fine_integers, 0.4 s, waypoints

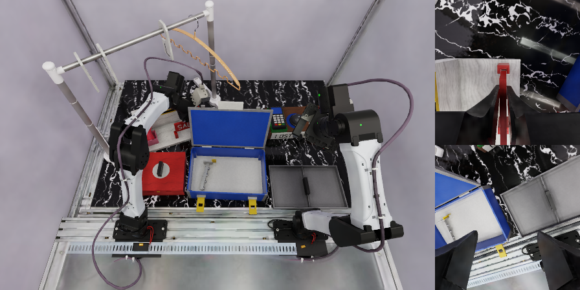R 221 -274 312, 52 -10 -85, -44 -89 -16, 76. L 448 115 113, 23 -59 -77, -93 -36 1, 8. Camera -171 12 947, 50 0 -86, 0 -100 0
22121,-27423,31156,-28997,7407,-8484,7595,44753,11498,11300,21806,-14894,7766,819

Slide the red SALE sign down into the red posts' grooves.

22123,-27437,31156,-29007,7417,-8496,7680,44684,11610,10562,21778,-14999,7697,0
